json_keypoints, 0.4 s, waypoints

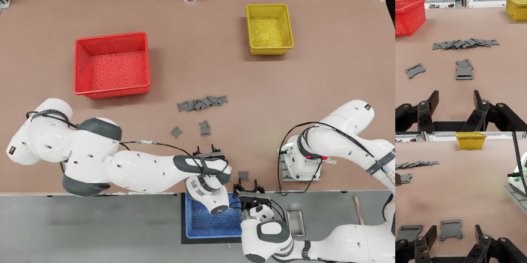R -154 -257 36, 82 -10 -57, -11 -99 1, 67. L 7 -62 46, 81 12 -58, 12 -99 -3, 63. Camera -249 -21 1128, 30 0 -95, -1 -100 0
{"right": {"points": [-252.1, -245.6, 104.7, -149.4, -213.8, 35.8, -159.1, -300.5, 36.6]}, "left": {"points": [-89.9, -75.7, 115.1, 12.0, -102.8, 44.5, 1.9, -20.8, 46.7]}}

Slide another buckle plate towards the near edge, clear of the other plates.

{"right": {"points": [-257.0, -258.7, 122.3, -153.4, -229.6, 53.8, -164.7, -315.3, 54.8]}, "left": {"points": [-31.8, -73.6, 118.0, 69.9, -104.4, 48.5, 61.9, -21.6, 49.8]}}
